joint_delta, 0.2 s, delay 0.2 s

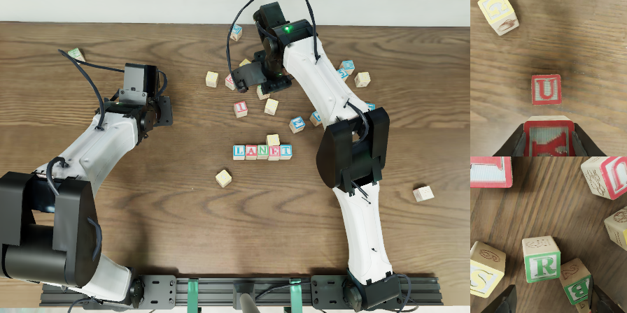R joints 20 145 135 -65 0 -89, 518 -60 72, 24 8 -97, 91 32 25, 47. L joints -7 101 62 -19 -6 -10, 426 219 85, 53 5 -85, 9 -100 0, 29. Camera 62 34 787, 32 -2 -95, 0 -100 2

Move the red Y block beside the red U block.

R502506505499501501501 L439443377593357275490
